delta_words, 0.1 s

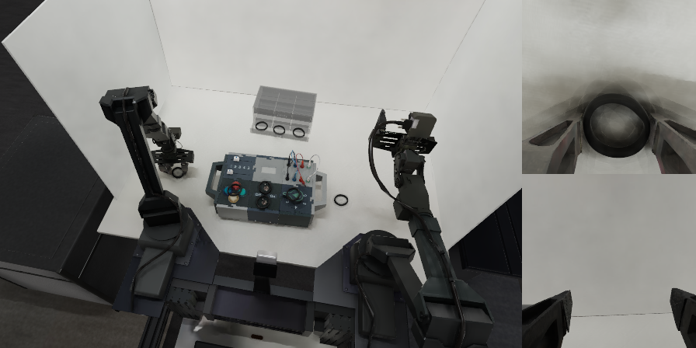R 353 603 584, 12 3 99, 99 6 -12, 67. L -308 961 661, 0 100 2, 100 0 -2, 43. Camera 976, 0 83 56, 100 0 0

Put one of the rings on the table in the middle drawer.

R right 0 tipaway 0 L right 4 up 25 away 6 tipaway 1 ccw 1 close 19
